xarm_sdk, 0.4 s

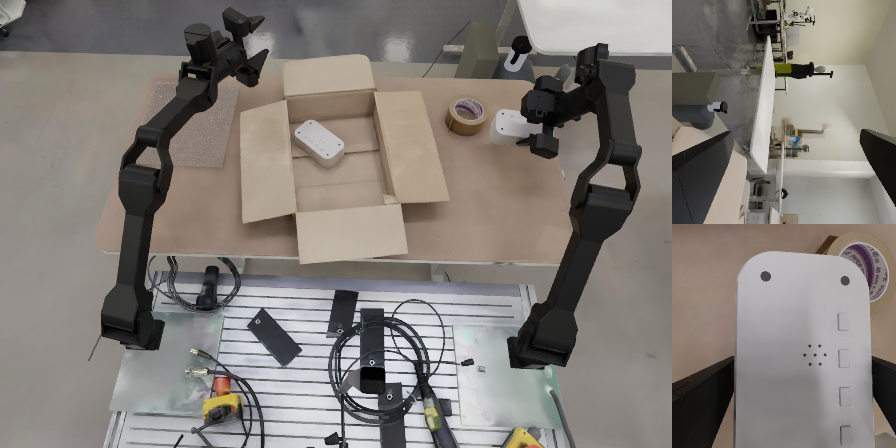R 510 -436 132, 28 36 -89, 96 -13 25, 75. L 692 206 224, 81 -58 -7, 6 -4 100, 86. Camera -152 -21 904, 44 3 -90, 5 -100 -1
right.set_servo_cartesian([509.6, -435.7, 132.1, 164.5, -22.6, 88.4])
right.set_gripper_position(737)
left.set_servo_cartesian([692.4, 205.9, 223.7, 94.1, 0.1, 54.4])
left.set_gripper_position(850)

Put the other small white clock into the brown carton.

right.set_servo_cartesian([509.4, -435.7, 142.8, 163.4, -22.2, 88.8])
right.set_gripper_position(662)
left.set_servo_cartesian([693.0, 208.1, 223.7, 94.1, 0.0, 54.4])
